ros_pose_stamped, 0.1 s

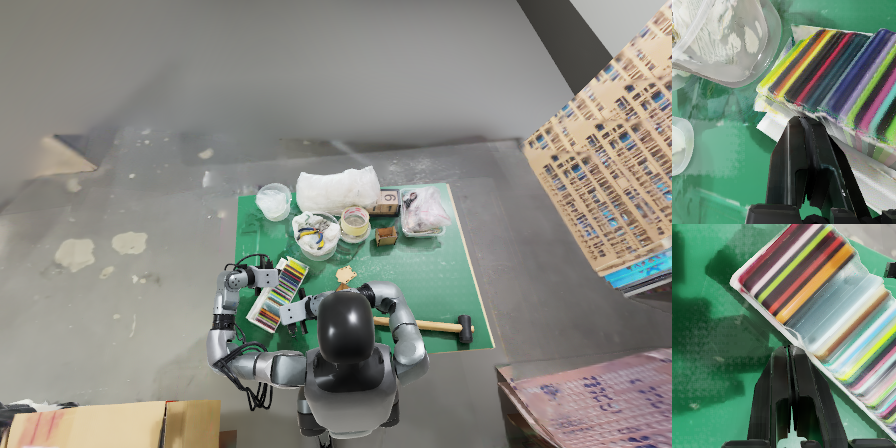R 168 168 31, 2 71 -71, 94 23 25, 0. L 300 195 45, 39 -67 -63, -86 -1 -52, 0. Camera -127 39 1052, 51 -2 -86, -4 -100 0
right_pose: {position: {x: 0.1681, y: 0.1675, z: 0.0307}, orientation: {x: -0.534, y: -0.754, z: -0.319, w: 0.212}}
right_gripper: {position: 0.0000}
left_pose: {position: {x: 0.3001, y: 0.1950, z: 0.0446}, orientation: {x: 0.570, y: -0.700, z: 0.425, w: 0.070}}
left_gripper: {position: 0.0000}

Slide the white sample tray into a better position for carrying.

right_pose: {position: {x: 0.1616, y: 0.1844, z: 0.0388}, orientation: {x: -0.512, y: -0.737, z: -0.368, w: 0.246}}
left_pose: {position: {x: 0.2942, y: 0.1805, z: 0.0460}, orientation: {x: 0.531, y: -0.734, z: 0.418, w: 0.066}}
